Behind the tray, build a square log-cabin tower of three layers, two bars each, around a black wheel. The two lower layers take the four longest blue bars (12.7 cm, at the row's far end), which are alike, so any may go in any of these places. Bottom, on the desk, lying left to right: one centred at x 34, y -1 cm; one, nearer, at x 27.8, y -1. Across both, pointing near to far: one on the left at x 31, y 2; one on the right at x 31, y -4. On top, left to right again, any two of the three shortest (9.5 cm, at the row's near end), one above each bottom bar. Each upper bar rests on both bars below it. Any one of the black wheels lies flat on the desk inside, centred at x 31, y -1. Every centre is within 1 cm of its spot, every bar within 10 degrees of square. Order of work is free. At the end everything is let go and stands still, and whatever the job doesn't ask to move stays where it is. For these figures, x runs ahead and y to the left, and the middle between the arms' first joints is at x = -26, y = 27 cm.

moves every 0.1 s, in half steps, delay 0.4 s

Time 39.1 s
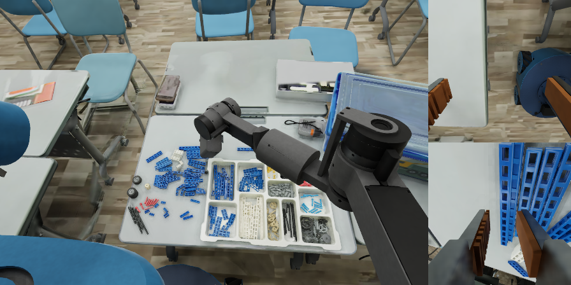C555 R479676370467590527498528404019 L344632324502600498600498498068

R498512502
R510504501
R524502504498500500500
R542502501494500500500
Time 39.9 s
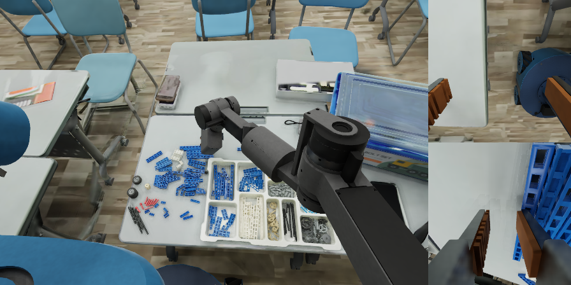C555 R480681375465590526498527404019 L344632324502600498600498498068

R538502501
R518492495496502500500
R503482492494504500500
R493488485488508503500
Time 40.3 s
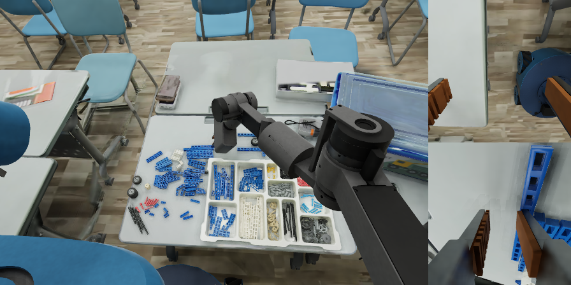C555 R491681375465591523498524403019 L344632324502600498600498498068

R490498477484512505500
R493500487492508503500
hold
hold
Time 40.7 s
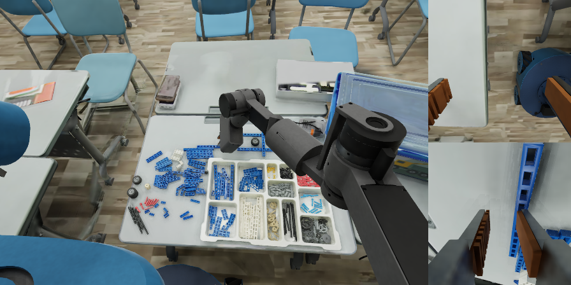C555 R495680374466592519496519402019 L344632324502600498600498498068

hold
hold
R502510500500498500500
R504522500500498498500
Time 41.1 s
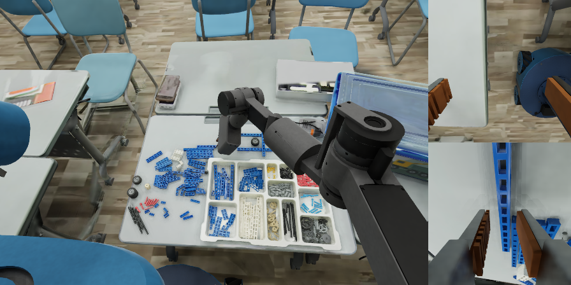C555 R494680371465592516491514401019 L344632324502600498600498498068

R502518500
R498512498
R498506500500498500495
R500502500500498500495
R498500500500500500493
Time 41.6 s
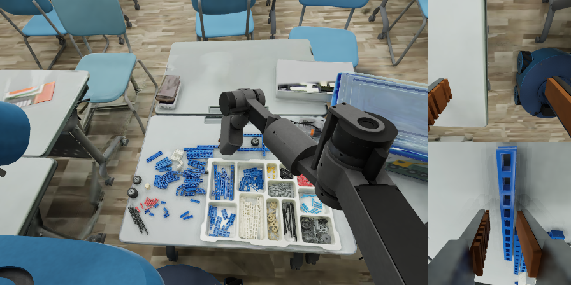C555 R495682372466593516491514401019 L344632324502600498600498498068

R500500500500500500494
R502500500500500500495
R500500500500500500495
R500500500500500500495
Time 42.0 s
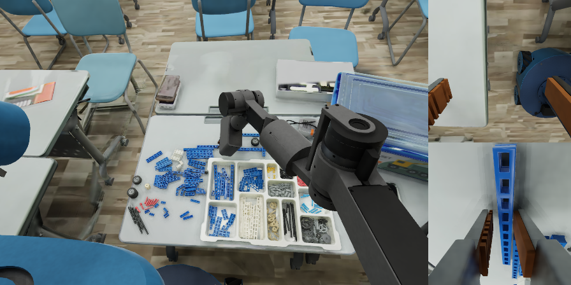C555 R495683372466593516492514401012 L344632324502600498600498498068

R500500498500500500495
R500490500500500500495
R502478504500500500506
R514466501500512500500
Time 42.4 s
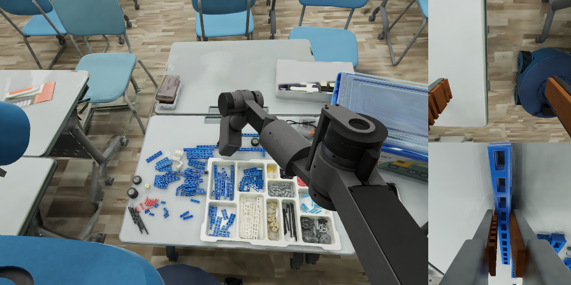C555 R494683371466593516493514401008 L344632324502600498600498498068

R526460498500526500500
R540478501500544500500
R538494499500560500500
R536500499502564498500
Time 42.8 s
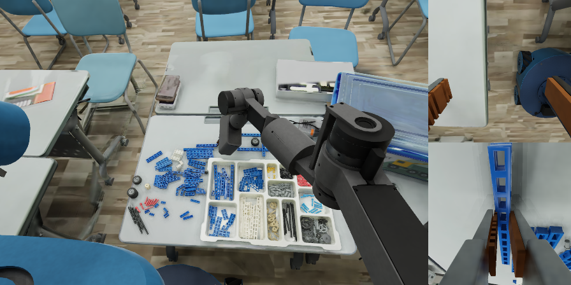C555 R494681371466593516490513401008 L344632324502600498600498498068

R536502503502562498500
R534502499500562498500
R532500499500564498500
R530500500502562498500
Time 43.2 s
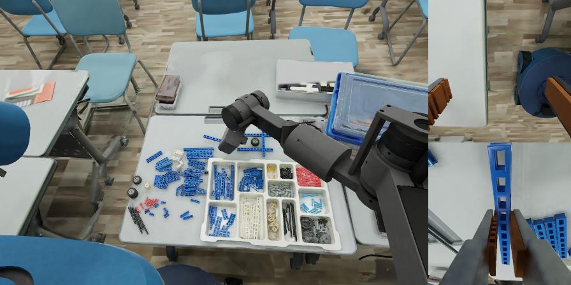C555 R501676371474593527453513413008 L344632324502600498600498498068

R530500500500562498500
R530500498500562500500
R530500496500562500500
R528502496500558498500
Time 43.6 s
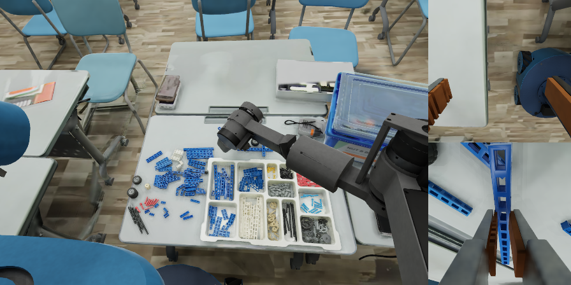C555 R509676371492593537416513447008 L344632324502600498600498498068

R524504498500552498500
R516512499500528500500
R512520499500508500500
R508514499
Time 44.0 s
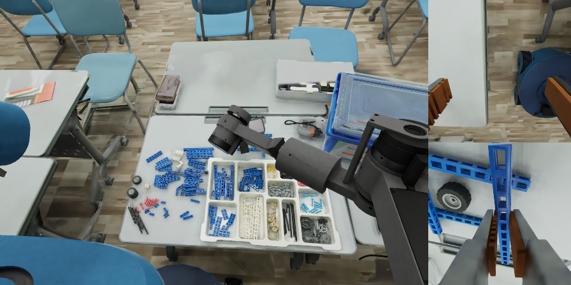C555 R516676370510593536401513493008 L344632324502600498600498498068

R502504498
hold
hold
hold
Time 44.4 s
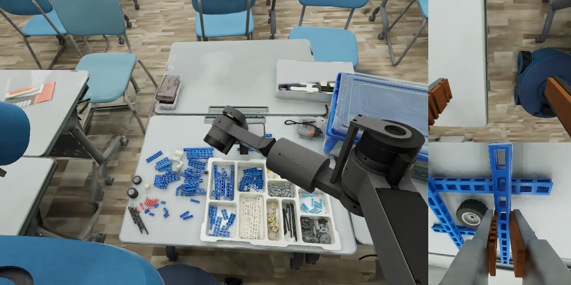C555 R519679370517593533402514512008 L344632324502600498600498498068

hold
R500506500
R500512500
R500510500
R498508500
R498504500500500500514
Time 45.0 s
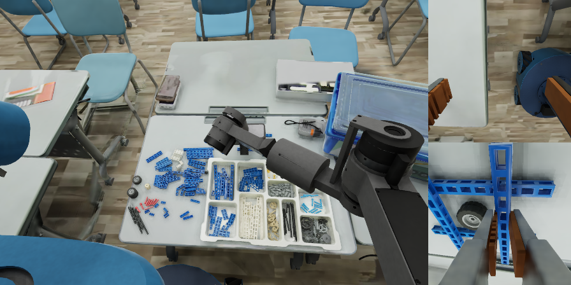C555 R519679370517593533402514512008 L344632324502600498600498498068

R500500500500500500508
hold
hold
hold
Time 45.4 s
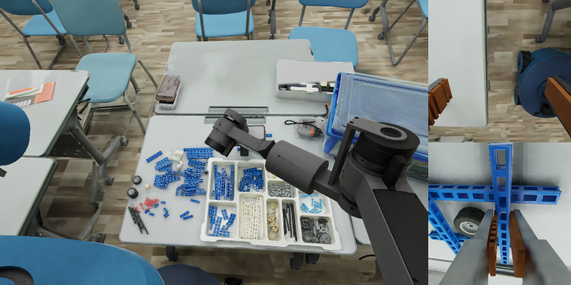C555 R520681370517593533402514513013 L344632324502600498600498498068

hold
R498488500
R496476500
R476470498500486498500
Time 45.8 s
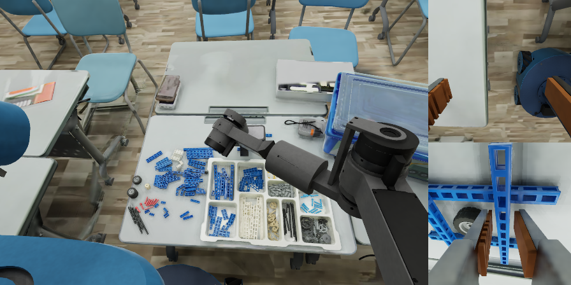C555 R519681370517593533402514513016 L344632324502600498600498498068

R457466496502472496500
R453478494504452496500
R451492492503438494500
R455498494503436492500
R451498494501434492500
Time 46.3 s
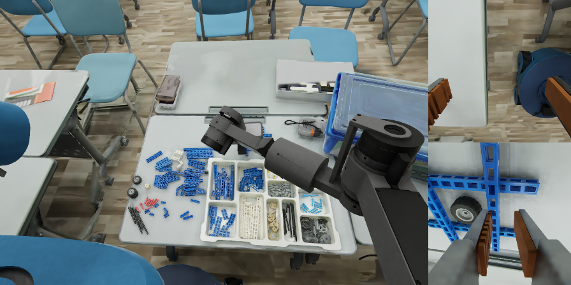C555 R515677369516593534401515505016 L344632324502600498600498498068

R453498494501436494500
R451496492503438494500
R453496494503438494500
R453496494503436494500
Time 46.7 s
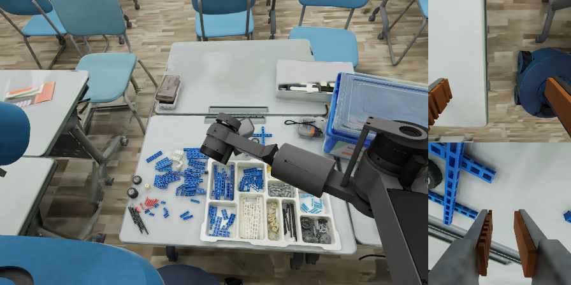C555 R505674368503591541411521460016 L344632324502600498600498498068

R453498492503436494504
R451498492501436494500
R453496494501440494500
R453496492503442494500
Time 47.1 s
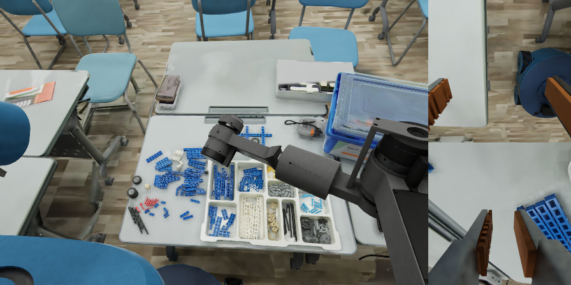C555 R494674367487591540443526422016 L344632324502600498600498498068

R461508491502468496500
R469518491500490500500
R482516496
R496512504
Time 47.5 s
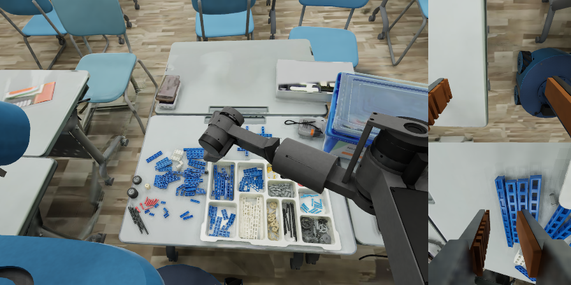C555 R485673365474591532489530405019 L344632324502600498600498498068

R500506504
hold
hold
hold
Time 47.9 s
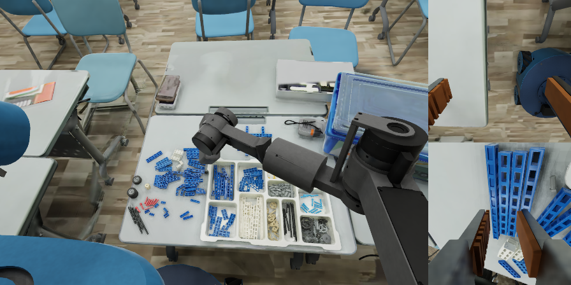C555 R479676364471591530498531405019 L344632324502600498600498498068

R497506510
R496512522
R498520524
R498526522
R495518510
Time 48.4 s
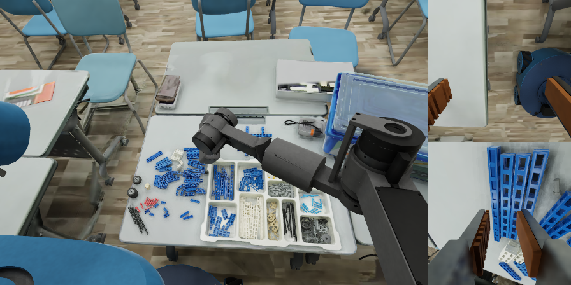C555 R480676365471591530498531405019 L344632324502600498600498498068

R496510500
R512506501498500500500
R524502502496500500500
R536502499494502500500
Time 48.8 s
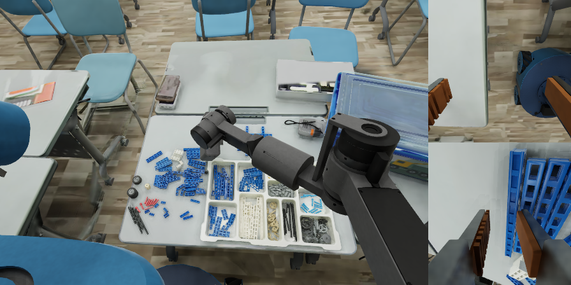C555 R479681370471591530498531405019 L344632324502600498600498498068

R550502500494502499500
R554502500494500499500
R556502499494500500500
R544502500494502500500
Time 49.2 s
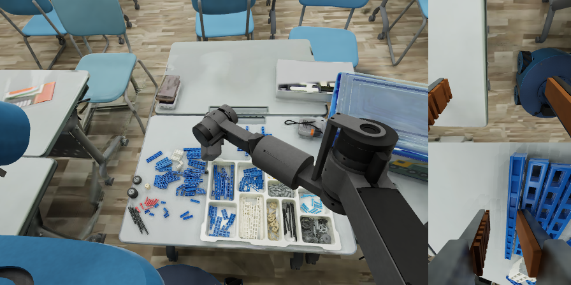C555 R481681370470591529499530404019 L344632324502600498600498498068

R534502499
R516492495496500500500
R505482494494500499500
R493488485490500499500
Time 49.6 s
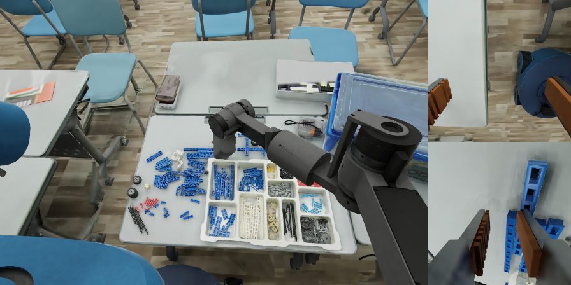C555 R491681370470592525498525403019 L344632324502600498600498498068

R488498477486500501500
R491500485490500501500
R496500496
hold
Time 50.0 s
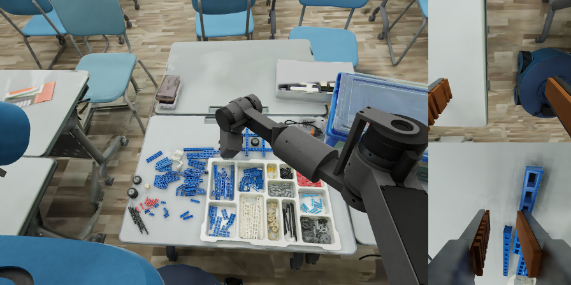C555 R496680369471594521498521402019 L344632324502600498600498498068

hold
hold
R498510496
R497520492500504500500
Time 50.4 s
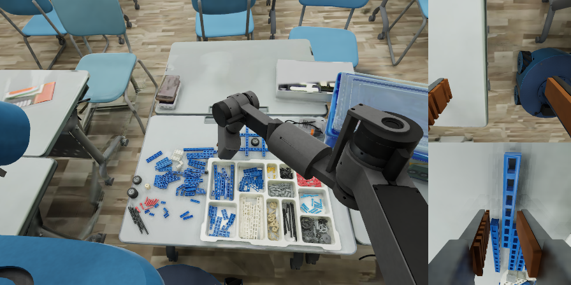C555 R494680366471594515498515401019 L344632324502600498600498498068

R498518494
R498512498
R500506500500500500495
R500502500500500500495
R500502500500500500493
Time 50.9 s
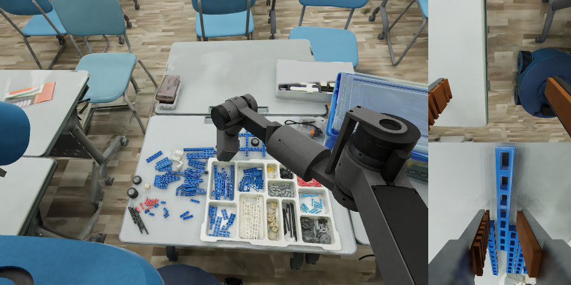C555 R493682365471594515497515401019 L344632324502600498600498498068

R500502500500500500494
R498500500500500500495
R500500500500500500495
R500500500500500500495
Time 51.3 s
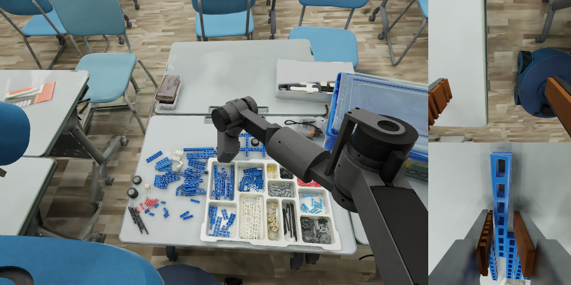C555 R494684365471594515496515401012 L344632324502600498600498498068

R500500500500500500495
R500488502500500500495
R500476504500500500506
R521462510
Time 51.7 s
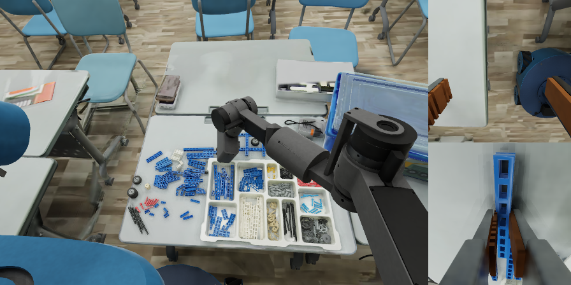C555 R493684365471594515496515401008 L344632324502600498600498498068

R539452515502502500500
R569470530506504500500
R592494541508504499500
R598500544508504499500
R598500544506504500500
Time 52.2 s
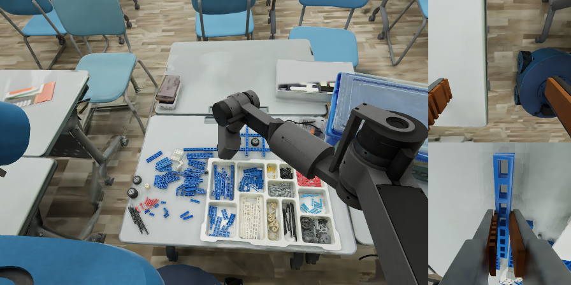C555 R496678366471594516497515401008 L344632324502600498600498498068

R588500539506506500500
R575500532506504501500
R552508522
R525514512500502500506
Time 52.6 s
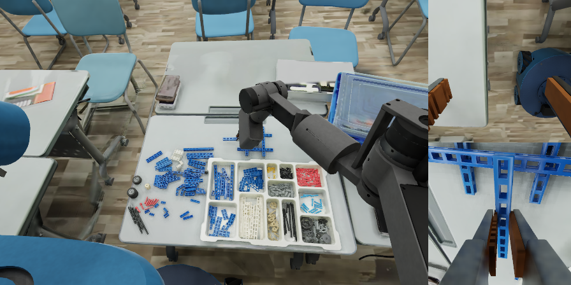C555 R515676375472594521495521402008 L344632324502600498600498498068

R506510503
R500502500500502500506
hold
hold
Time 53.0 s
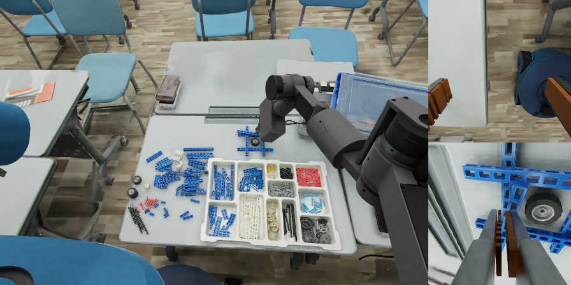C555 R530676381473593525493524403002 L344632324502600498600498498068

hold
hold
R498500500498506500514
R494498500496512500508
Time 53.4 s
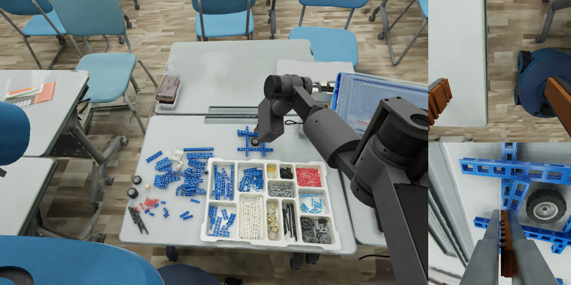C555 R529677381472593525493524403000 L344632324502600498600498498068

R490496499494516500505
R488494497492518503507
R490496497494516502508
R490496499496514500506
R496498500498508500500
